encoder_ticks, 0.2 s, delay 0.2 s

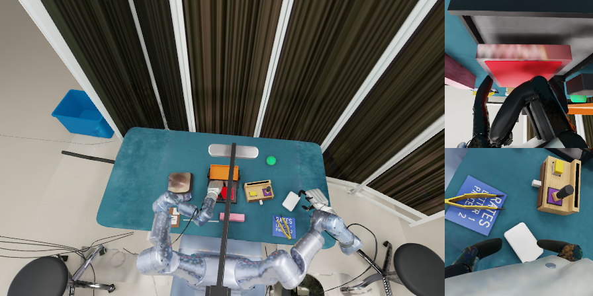R joints 49 -71 -64 -67 -59 103 43, 369 -407 171, 4 53 -85, 91 34 26, 46, tips -11 90 124, -24 128 146, -25 78 85, -39 80 71, -56 81 63. L joints -73 -103 -19 -87 0 68 43, 430 14 41, -1 -74 -67, 100 2 -3, 81, tips 39 76 136, 53 147 142, 40 78 77, 54 79 64, 69 81 54. Camera -84 1 1346, 54 3 -84, 8 -100 2
2602,1241,1315,1281,1379,3225,2540,46,-11,90,124,-24,128,146,-25,78,85,-39,80,71,-56,81,63,1212,873,1826,1061,2044,2820,2538,81,39,76,136,53,147,142,40,78,77,54,79,64,69,81,54

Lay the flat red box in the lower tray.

2602,1241,1315,1281,1379,3225,2540,52,-11,90,124,-24,128,146,-25,78,85,-39,80,71,-56,81,63,1219,851,1835,1099,2064,2804,2527,56,39,76,136,53,147,142,40,78,77,54,79,64,69,81,54
